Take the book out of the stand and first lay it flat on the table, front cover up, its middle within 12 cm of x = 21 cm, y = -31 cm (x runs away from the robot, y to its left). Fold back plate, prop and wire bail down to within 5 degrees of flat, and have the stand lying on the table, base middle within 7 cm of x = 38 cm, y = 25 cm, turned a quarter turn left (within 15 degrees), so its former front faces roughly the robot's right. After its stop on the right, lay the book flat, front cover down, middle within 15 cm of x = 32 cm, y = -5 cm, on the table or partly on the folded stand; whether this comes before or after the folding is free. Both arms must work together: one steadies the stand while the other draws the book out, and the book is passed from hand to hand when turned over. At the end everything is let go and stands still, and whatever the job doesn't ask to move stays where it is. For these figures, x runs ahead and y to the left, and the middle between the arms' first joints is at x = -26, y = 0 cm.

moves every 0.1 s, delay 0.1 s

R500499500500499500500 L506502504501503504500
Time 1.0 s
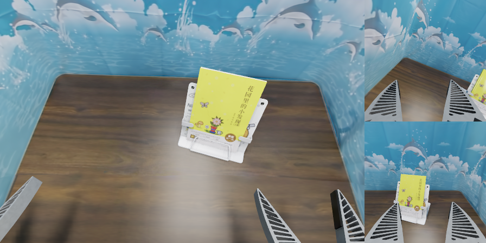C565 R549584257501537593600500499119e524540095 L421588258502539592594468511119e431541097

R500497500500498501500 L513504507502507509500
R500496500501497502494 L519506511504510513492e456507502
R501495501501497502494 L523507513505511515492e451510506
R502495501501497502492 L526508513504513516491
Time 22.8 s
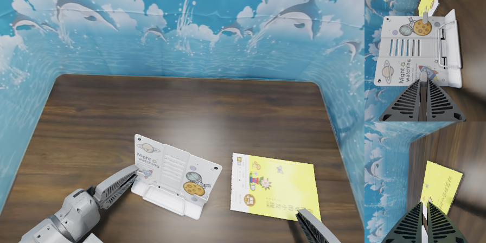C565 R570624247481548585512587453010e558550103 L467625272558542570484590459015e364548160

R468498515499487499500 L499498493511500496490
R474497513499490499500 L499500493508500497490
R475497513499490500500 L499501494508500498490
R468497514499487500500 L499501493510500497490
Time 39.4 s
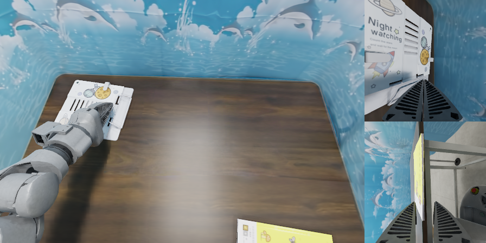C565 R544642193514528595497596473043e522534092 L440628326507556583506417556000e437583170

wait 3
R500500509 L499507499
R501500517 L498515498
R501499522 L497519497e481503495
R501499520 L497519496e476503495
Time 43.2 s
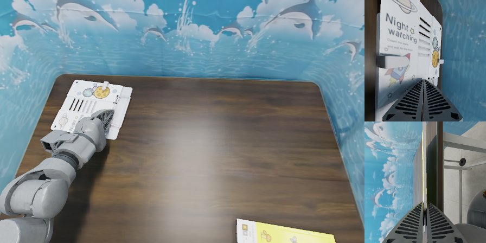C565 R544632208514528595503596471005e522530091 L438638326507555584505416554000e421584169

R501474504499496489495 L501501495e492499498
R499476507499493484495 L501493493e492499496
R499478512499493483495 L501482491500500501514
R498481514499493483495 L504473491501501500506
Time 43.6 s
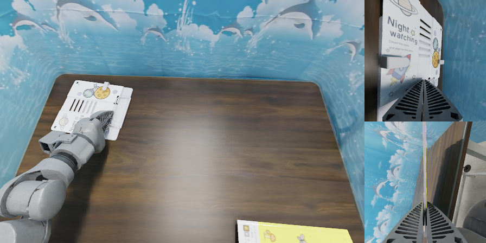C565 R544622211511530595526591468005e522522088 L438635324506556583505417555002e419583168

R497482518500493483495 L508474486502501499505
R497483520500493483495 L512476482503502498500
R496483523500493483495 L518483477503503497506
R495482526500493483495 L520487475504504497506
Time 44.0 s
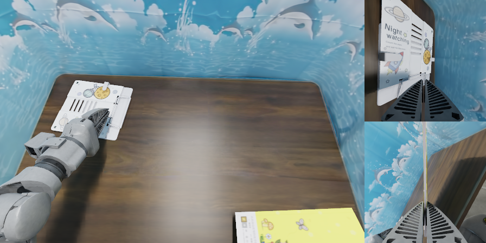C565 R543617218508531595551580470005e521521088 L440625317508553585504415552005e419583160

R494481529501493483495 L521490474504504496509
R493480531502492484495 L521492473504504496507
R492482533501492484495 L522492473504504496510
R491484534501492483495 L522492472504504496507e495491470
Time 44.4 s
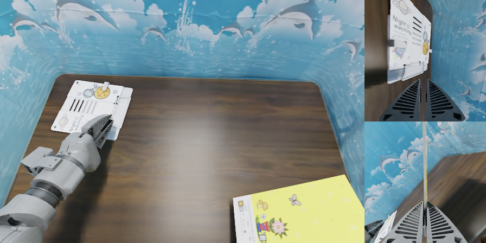C565 R540611228505531595572565475005e522524089 L447620307515546587501412547016e419581148

R492486535502492483495 L521491473504504497509e495490470
R491489536502492483495 L518492473504503497507
R491491538501492483495 L520492473505503496509
R491493539501492483495 L522492472504504496507
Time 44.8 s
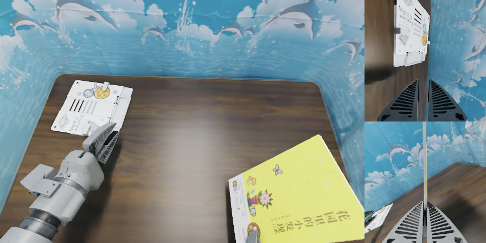C565 R538608240503531595587547482005e524530091 L452617299520540589499409541025e418577139

R491493539502492483495 L521492472504504497509
R491494540502492484495 L521491473504504497507
R490494540502491484495 L523493473504504497509
R489494540502491483495 L525492475504504496507
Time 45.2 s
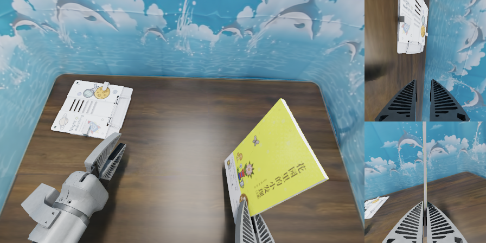C565 R534608254500532595597524492005e527542096 L459613288526534591496407536036e417573129

R489494540503492483495 L528494480503503497507
R488493540503492483495 L531495485503502498500
R489494539502491483495 L530498494
R489495538502491483495 L528503501501501500500
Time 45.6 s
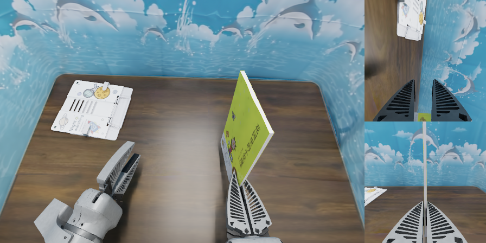C565 R531607269497532595600499504005e532556104 L471610281531528591493405531043e419569123

R489494538503491483495 L523502505
R489495537503491484495 L519500506
R489496535502491484495 L515499506
R490496533503491483495 L513499505
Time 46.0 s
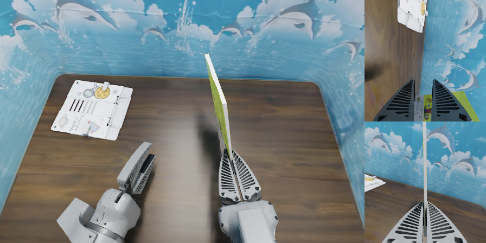C565 R528606282493531595596475515005e540567116 L480611282531528591493405531043e423571125

R491497531503491482495 L507499504e497504507
R491499530503491483495 L503498502e492503505
R492500528503492483495
R494501526503492483495 L502499500
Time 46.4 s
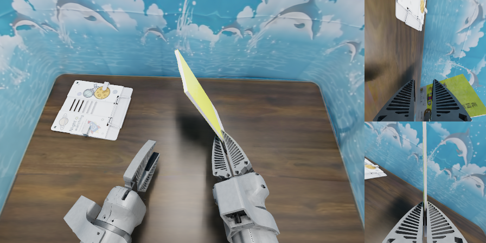C565 R524607295490531594582449526005e549574129 L482611283531528591494405531043e423572127

R495502524503491483495 L502499500
R496502522503491482495 L502499500
R496503519503492482495 L502499500
R497503517503492483495
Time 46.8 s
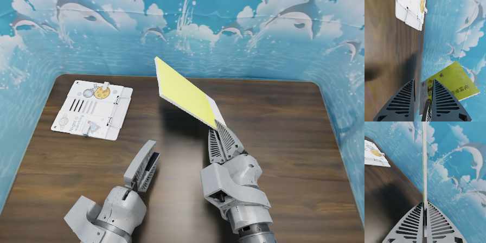C565 R522608302487531594566432532005e557577138 L482611283531528591493405531043e422572127

R499503513503492483495
R500503511503492483495 Le495501502
R501504507503491483495 Le494501503
R502504505504491482495
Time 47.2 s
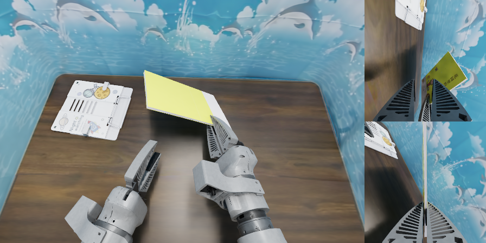C565 R521610306483532593544418536005e565576145 L483611283531527591493405531043e422572128

R501504503504491482495
R501505503504492483495
R501504503504492484495
R501504503504492484495
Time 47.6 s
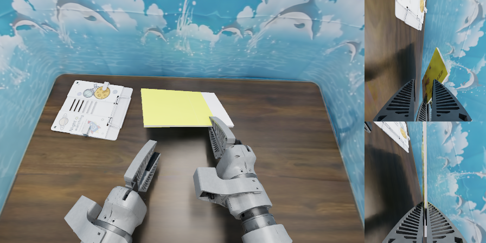C565 R520612306480532593518408535005e573574149 L482611283531527591493405531043e421572128

R502501503502495489495
R502502503502495489495
R501503503504493486495
R502503503503495490495
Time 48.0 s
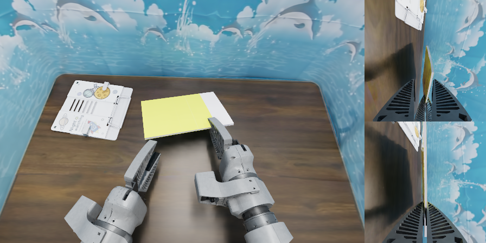C565 R519614306478532592498405533005e577571152 L482611283531527591493405531043e421572128

R503500503501499496495
R502498503
R502499503
R501498503
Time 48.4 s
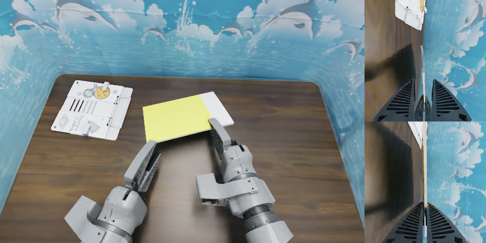C565 R520615306477532592491405531005e579571153 L482611283531527591493405531043e421572128

R501498502
R501499501
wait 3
L504502507
L507504513
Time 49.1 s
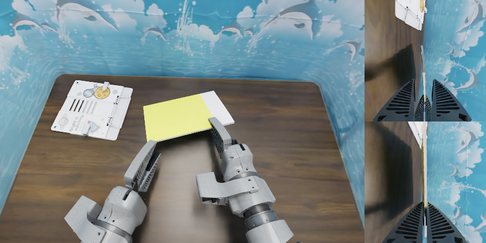C565 R520614306477532592491405531005e579571153 L483611284531527591493405531043e422573129

L508505518
L508505520
L506504519
L504503516
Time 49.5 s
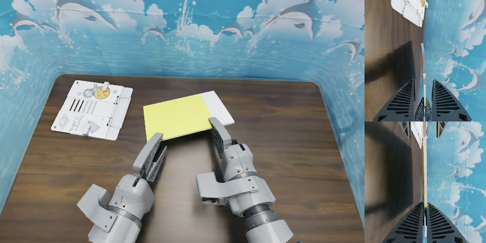C565 R520614306477532592491405531005e579571153 L486613290532527591493405531043e424576135

L503503513
L502503510
L501502506500499501460e496503508
L499501502500499501460e495502505
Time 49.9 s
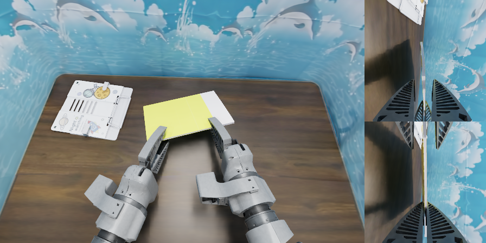C565 R520614306477532592491405531005e579571153 L488614294531527591492405531023e425578139

L498502500499500501477
L498501501
L498501501
hold
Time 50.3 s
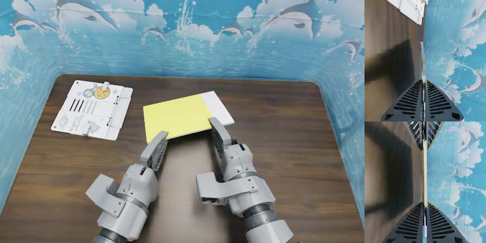C565 R520614306477532592491405531005e579571153 L488614294531528591493405531005e424578140

hold
hold
R501500500500500500540
R501500499500500500540
R500500499500499500529
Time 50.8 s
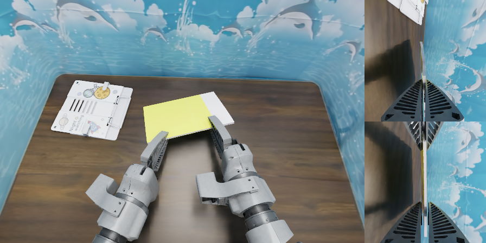C565 R520614306477532592491405531039e579570153 L488615294531528591493405532005e424578140

R501500499500499500505
R503498490
R505496482
R509493474
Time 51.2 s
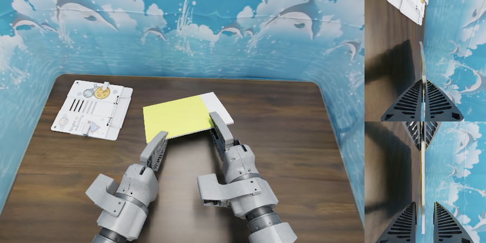C565 R520612305477532592491405530043e581569151 L488615294531528591493405532005e424578140

R513491468
R509496474 Le494501502
R514494478498500500507 L500508500e494501503
R522486482499500500507 L501517499
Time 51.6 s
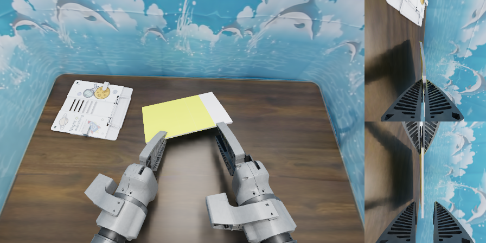C565 R525608296477531592491405530045e587562144 L488615295531528591494405532005e423579141

R517491483 L501516499
R517493482498499500507 L501521500
R522487482498500500507 L501528501
R514494482 L501525500
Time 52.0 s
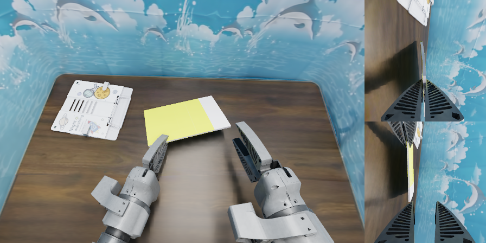C565 R536598291478530593492405529055e594551139 L488625294530528591493405532005e422579143

R509499482498498500505 L501520500
R513494485 L501520500
R506501487 L502519499
R498508490497499501500 L502515500
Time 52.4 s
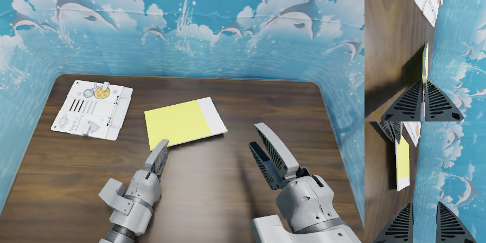C565 R541596286478531592491405530058e598543135 L488633294530528591494405531005e422580146

R497503497 L501508499500500499514
R498501499 L501503499500500499514
R498501498 L501501498500501499511
R498501498 L501500498
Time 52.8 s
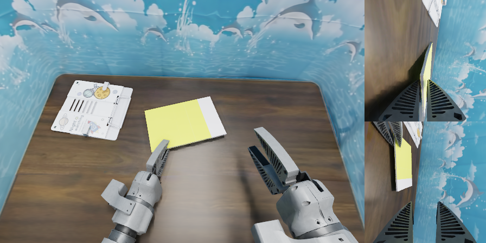C565 R541596285477532592491405531058e598542134 L488635294531528591493405531017e422580146

L498500490498500501500
L496500483496500501500
L492502472493500503500
L490502465490500504500
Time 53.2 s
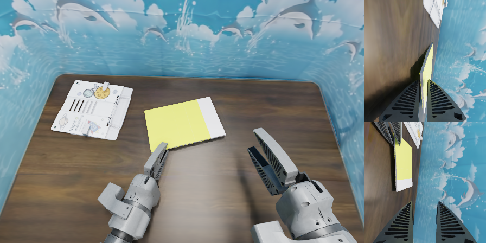C565 R540597285477532592491405531058e598542134 L486634290531532590494407535017e421579143

L494501475494500502500
L494490481497500501513
L492480479497500501513
L492473481498500501523
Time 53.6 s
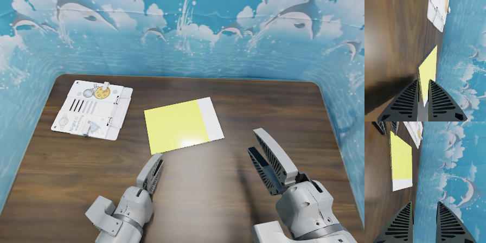C565 R540597285477532592492405531058e598542134 L482632281529539587496409542025e419575134

L494476485499501501517
L495480489500501501509
L498489492e503494489
L500492493500500500516e504495491
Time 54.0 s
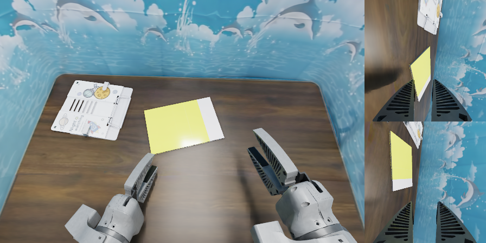C565 R540597285477532592492405531058e598542134 L479622277529540587497410543044e417572127

L499491494499500500516
L498491494499500500509
L499492495
L500495495
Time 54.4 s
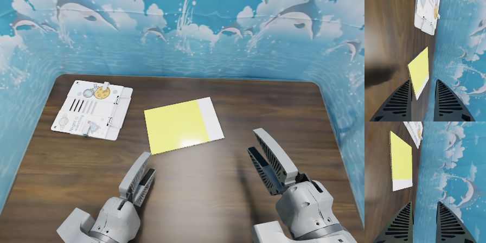C565 R540597285477532592492405531058e598542134 L478618275529540587496410543059e418570124

L500496496
L500496496
L500496496
L500496496
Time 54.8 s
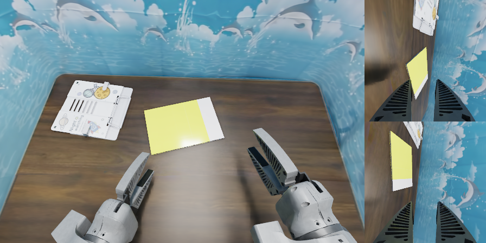C565 R540597285477532592492405531058e598542134 L478616275529540587496410543059e418569123

L501497496
L501499497
L502501497
L502501498
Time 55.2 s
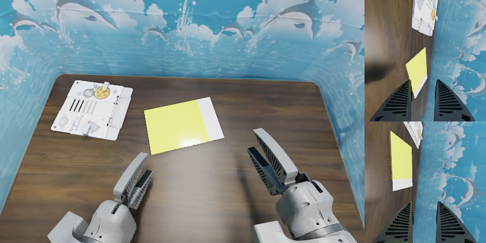C565 R540597285477532592492405531058e598542134 L477615274529540587496410543059e417569122

L502501498
L502501498
hold
hold
hold
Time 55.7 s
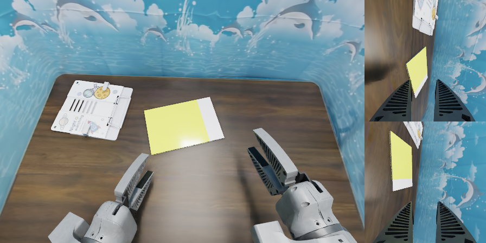C565 R540597285477532592492405531058e598542134 L478615274529541587497410543059e417568122

hold
hold
hold
hold
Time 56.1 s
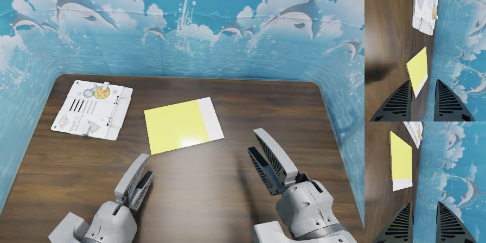C565 R540597285477532592492405531058e598542134 L478615273529541587497410543059e417568122

hold
hold
hold
hold
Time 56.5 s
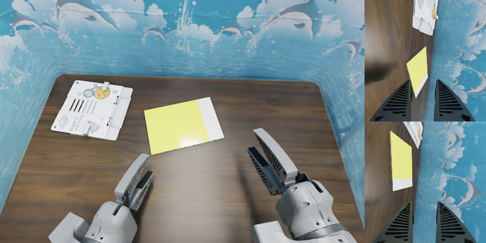C565 R540597285477532592492405531058e598542134 L478615273529541587497410543059e417568122

hold
hold
hold
hold
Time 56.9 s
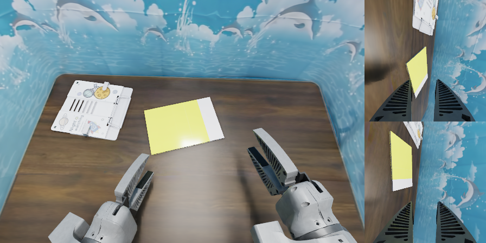C565 R540597285477532592492405531058e598542134 L478615273529541587497410543059e417568122

done
